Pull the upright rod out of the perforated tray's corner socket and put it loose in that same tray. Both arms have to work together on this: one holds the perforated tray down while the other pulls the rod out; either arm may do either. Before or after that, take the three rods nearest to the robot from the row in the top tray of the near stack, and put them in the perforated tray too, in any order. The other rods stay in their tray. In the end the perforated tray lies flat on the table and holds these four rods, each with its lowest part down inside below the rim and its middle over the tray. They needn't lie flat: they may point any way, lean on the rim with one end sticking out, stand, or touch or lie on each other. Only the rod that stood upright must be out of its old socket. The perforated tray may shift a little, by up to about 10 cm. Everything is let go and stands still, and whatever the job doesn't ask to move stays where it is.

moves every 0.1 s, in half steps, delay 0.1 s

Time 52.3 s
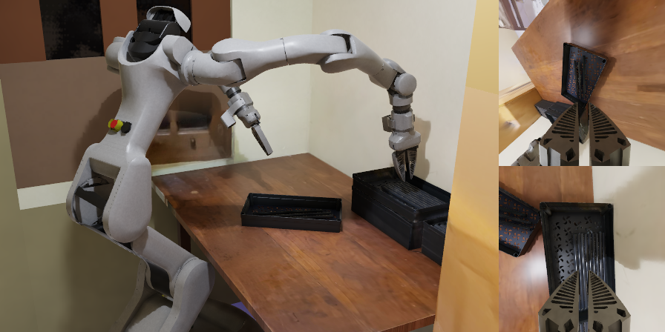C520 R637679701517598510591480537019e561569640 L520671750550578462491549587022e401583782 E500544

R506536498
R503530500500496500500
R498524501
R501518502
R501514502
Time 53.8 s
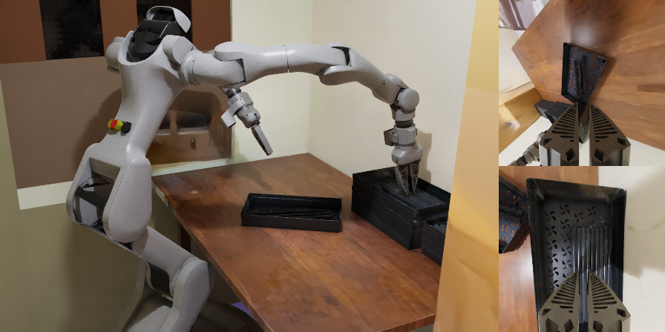C520 R639690700518598509589480541019e561578643 L520671750550578462491549587022e401583782 E500544

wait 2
R497508500
R496514498
R497518500
R498518501
R498514501
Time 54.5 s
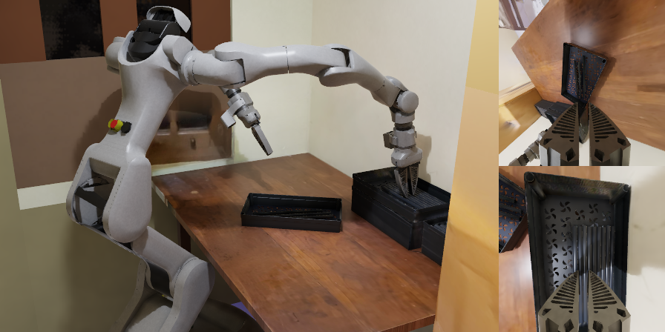C520 R639693699518598509589480541019e561579643 L520671750550578462491549587022e401583782 E500544

R498510501
R494504502
R490502500
R489500496
R492498493
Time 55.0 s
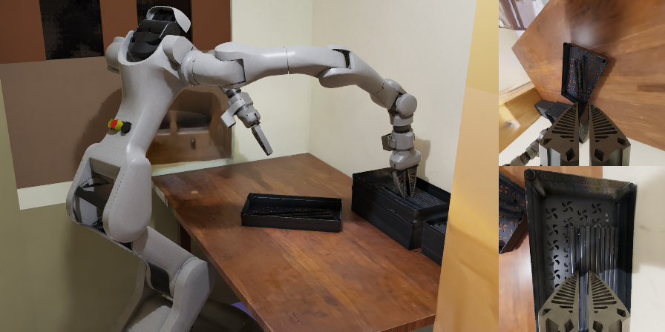C520 R637694700517598509589480541019e561579643 L520671750550578462491548587022e401583782 E500544

R491498492
R490498490
R491496492
R495496494
R496488495
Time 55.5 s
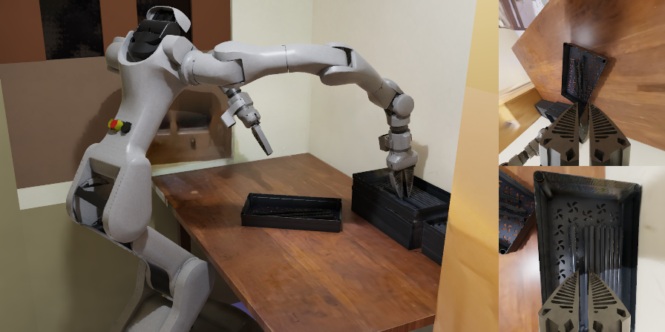C520 R635694698517598510589481541020e561577639 L520671750550578462491548587022e401583782 E500544

R495482494
R495482494
R496488495
R496492495
R495492494
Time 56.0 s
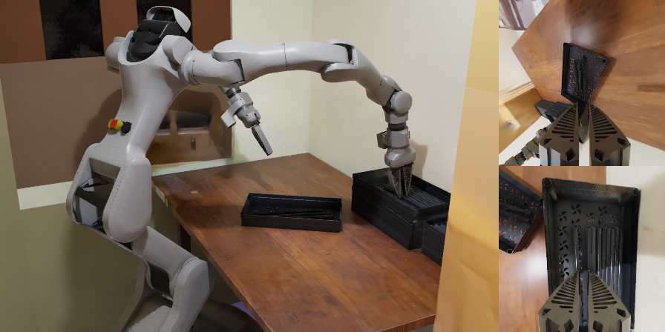C520 R632692697517598509589481541020e561575637 L520671750550578462491548587022e401583782 E500544

R495492494
R499494496
R503498498
R503498498
hold
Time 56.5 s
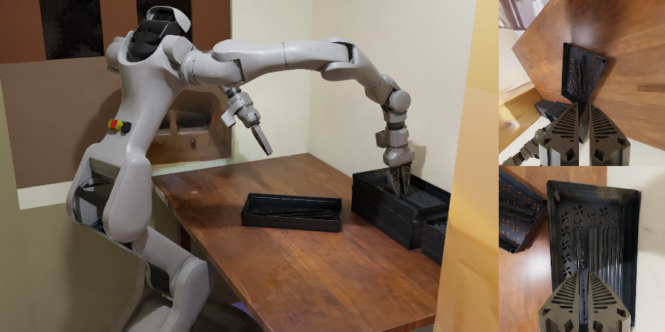C520 R631691697517598510589481541020e561573635 L520671750550578462491548587022e401583782 E500544

hold
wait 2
R493508495496496508500
R488514494492494516500
R486518498492492516500
R488520501496496508500
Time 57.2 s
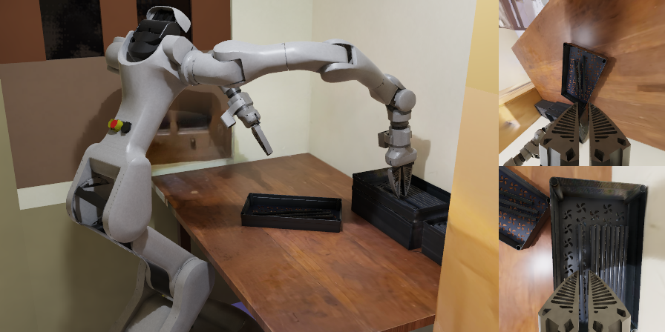C520 R631691695511599506589488543020e561575639 L520671750550578462491549587022e401583782 E500544

R492518503
R494514505
R497512505
R497514505
R497512505
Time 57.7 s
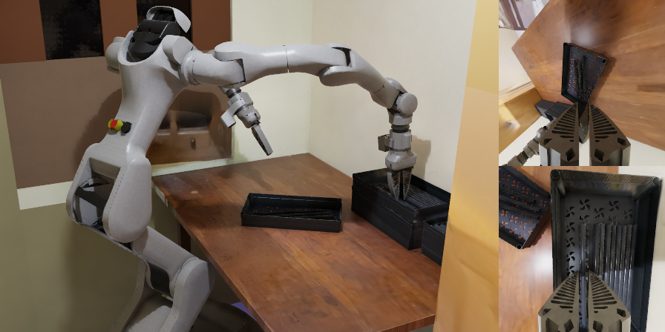C520 R630695695509599505589490544020e561578642 L520671750550578462491549587022e401583782 E500544

R495508504
R495504507
R495502507501498502481
R495502507501498502481
R497502505501500502491
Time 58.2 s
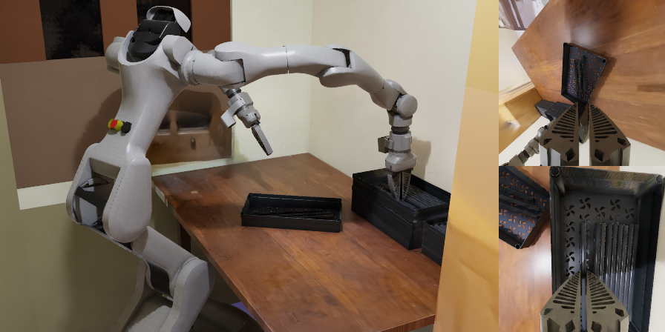C520 R630696695509599505589490545010e561579642 L520671750550578462491548587022e401583782 E500544

R495502504501500502491
R495502504500500503491
R497502502
hold
hold
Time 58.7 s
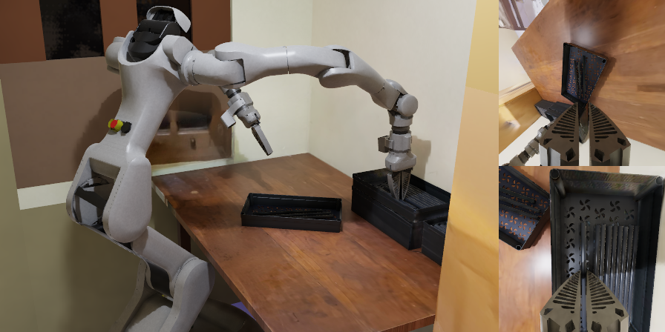C520 R630696695508600505589491545010e561579643 L520671750550578462491548587022e401583782 E500544

hold
R498486501
R498470501
R503438500500504500491
R506414501500508497491
R500420503502522499491
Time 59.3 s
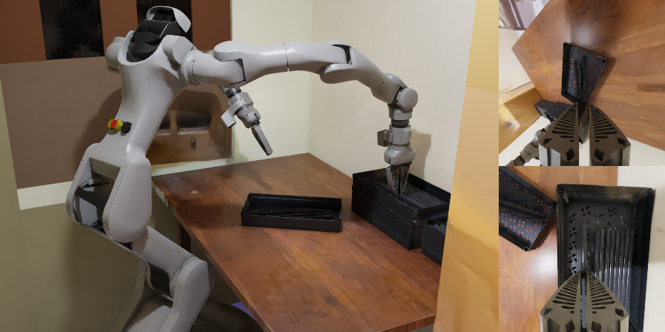C520 R628689696507600505590492544010e561575641 L520671750550578462491548587022e401583782 E500544

R490434503502534503491
R467460503504540505491
R451476508504540505491
R441488506504540505491
R438492505504540505491e499504483
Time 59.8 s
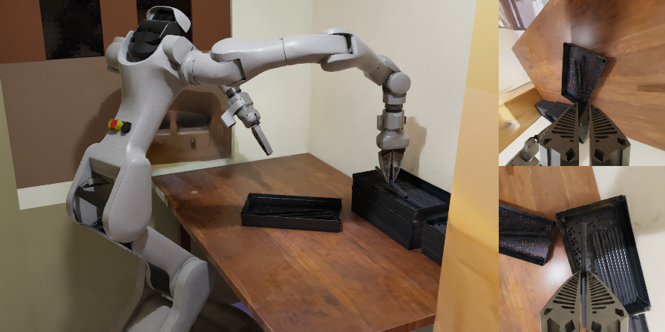C520 R619678698505600506599494514010e561568638 L520671750550578462491548587022e401583782 E500544

R434496504502540506491e500512484
R431504493501540507491
R433508492499538506491
R434508494499538506491
R433514489498540507491
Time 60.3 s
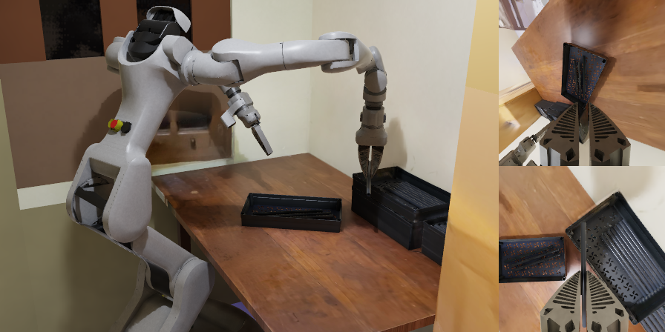C520 R603677701503600509598498482010e561570635 L520671750550578462491549587022e401583782 E500544

R434520488498540507491
R435522492501540507491
R436522497502542506491e493494462
R439526500502544506491e492492458
R451510516504542502491
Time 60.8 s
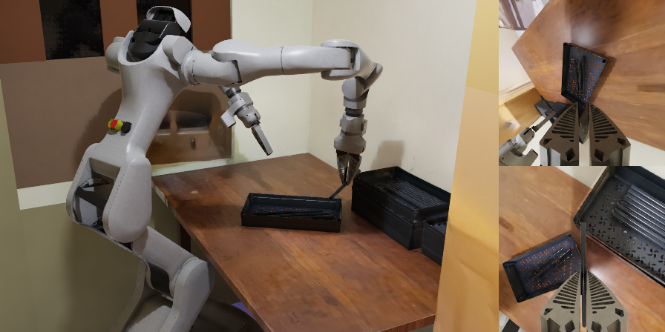C520 R582682701499600509584506447010e560574628 L520671750550578462491548587022e401583782 E500544

R453518514504540502491
R450526511505540503491
R449532510504540505491
R448538508504540505491
R447542504502540506491
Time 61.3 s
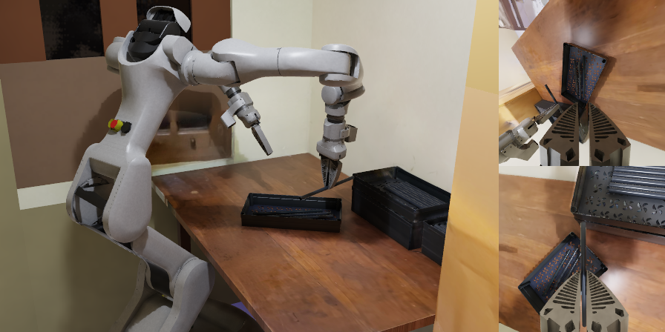C520 R568688705499599513560511420010e558576619 L520671750550578462491549587022e401583782 E500544

R443544502502540506491e494502482
R446546502502540506491e496498488
R455530520505538503491
R460544514504534502491
R458562502502528503491
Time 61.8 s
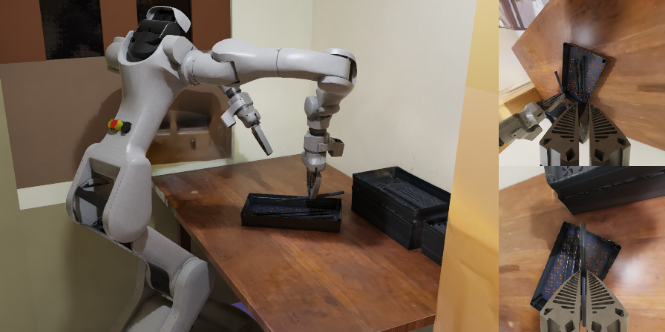C520 R554699708499599516528515405010e557579616 L520671750550578462491549587022e401583782 E500544

R465560497501522504491
R479556493500512503491
R492552493
R501546494
R502536496
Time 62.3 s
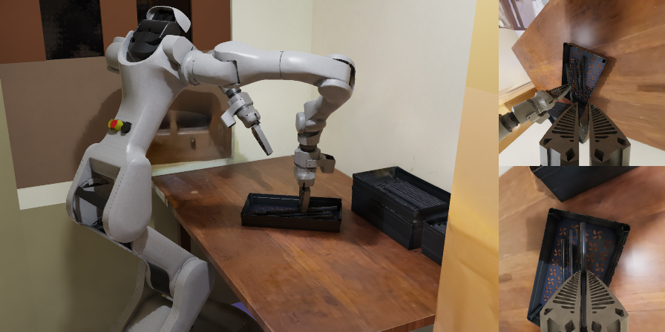C520 R548712708499598517515517403010e557582619 L520671750550578462491549587022e401583782 E500544

R503528498
R503524498
R504518499
R506514501500502500491
R505512503
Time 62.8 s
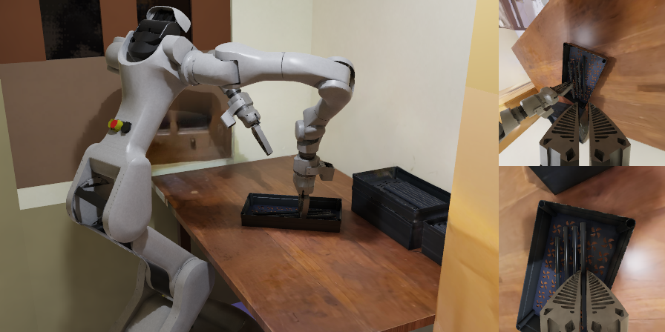C520 R547717707499599517515517403010e558584621 L520671750550578462491549587022e401583782 E500544

R504512502
R504510502e496516498
R507510502e496518495
R504516492
R502510493497500500514
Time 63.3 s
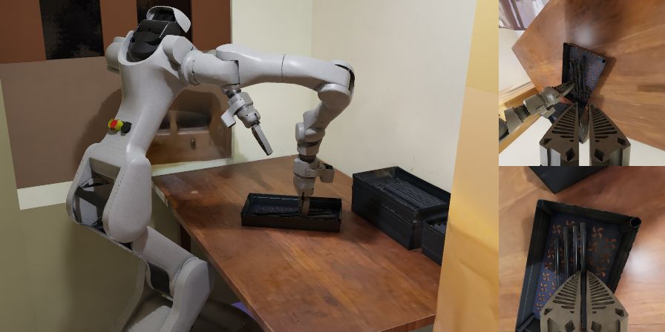C520 R547720708499599517514517402010e558586622 L520671750550578462491549587022e401583782 E500544

R506502501499500498511
R506500501502500499509
R506500501
R506502501
hold
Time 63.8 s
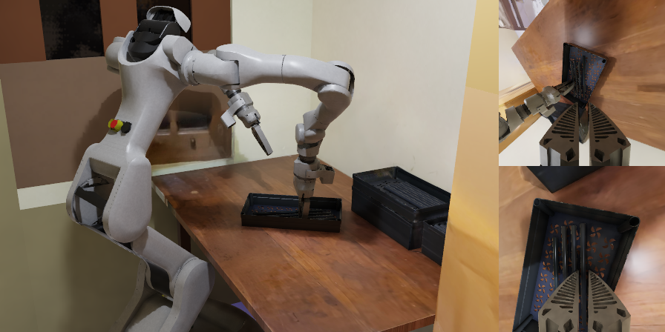C520 R548720708499599517514517402019e558587621 L520671750550578462491549587022e401583782 E500544

hold
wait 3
R499482498
R500462500
R502420499
R502392496
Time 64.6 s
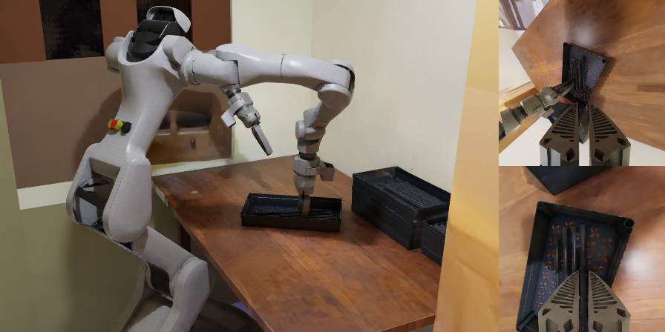C520 R547717707499599516514516402019e557586620 L520671750550578462491549587022e401583782 E500544

R502382486
R501382472
R502428483
R506468508
R505492506
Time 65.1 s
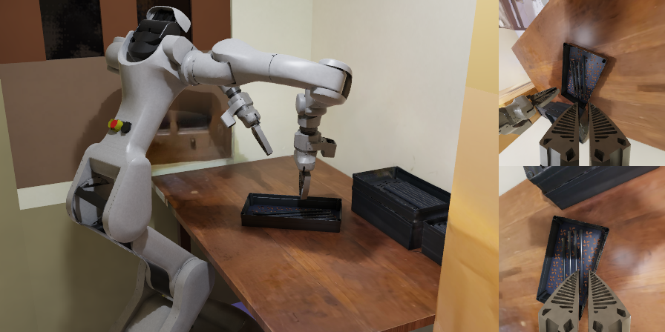C520 R546694701499599516514516402019e550583605 L520671750550578462491549587022e401583782 E500544

R501496502
hold
R502496503
hold
hold
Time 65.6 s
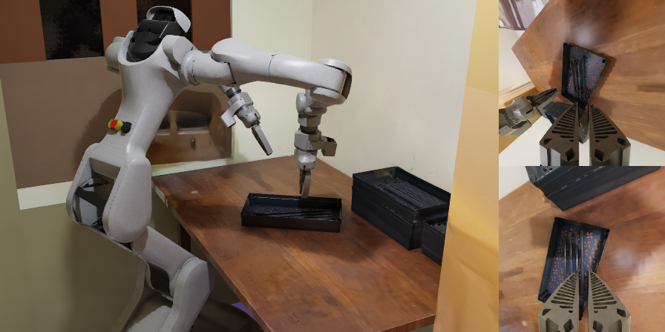C520 R547693702499599517514517402019e550583604 L520671750550578462491549587022e401583782 E500544

hold
hold
hold
hold
hold
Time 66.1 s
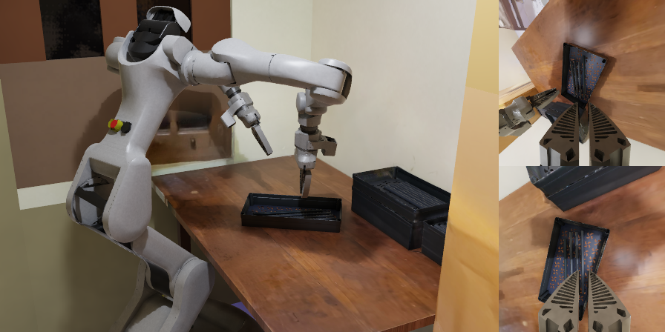C520 R547693702499599517514517402019e550583604 L520671750550578462491549587022e401583782 E500544

hold
hold
hold
hold
hold
